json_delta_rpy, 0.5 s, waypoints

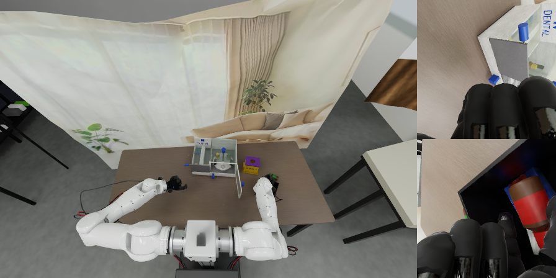R 411 -451 59, -32 -26 -91, -87 46 17, 44, tips -34 -121 200, -10 -173 191, -18 -126 102, 0 -129 94, 5 -127 81. L 400 207 161, 40 15 -91, 35 -94 -1, 79, tips -61 108 194, -43 209 195, -16 121 101, -5 122 92, 9 124 83. Camera -127 -53 1317, 62 3 -78, 1 -100 -3

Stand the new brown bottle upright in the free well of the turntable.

{"right": {"position": {"x": 21.2, "y": -8.4, "z": 60.6}, "rotation": {"roll": 0.0, "pitch": -0.3, "yaw": 0.0}, "grip": 0.49, "thumb": {"thumb_x": 0.4, "thumb_y": -0.4, "thumb_z": 0.0}, "index": {"index_x": 0.3, "index_y": 0.4, "index_z": -0.2}, "middle": {"middle_x": -0.2, "middle_y": 0.0, "middle_z": -0.2}, "little": {"little_x": 0.0, "little_y": 0.0, "little_z": -0.1}}, "left": {"position": {"x": -0.5, "y": 0.5, "z": -1.0}, "rotation": {"roll": -0.2, "pitch": -0.1, "yaw": -0.1}, "grip": 0.89, "thumb": {"thumb_x": 0.5, "thumb_y": 0.2, "thumb_z": 0.1}, "index": {"index_x": 0.4, "index_y": -0.4, "index_z": 0.1}, "ring": {"ring_x": -0.1, "ring_y": 0.1, "ring_z": -0.1}}}
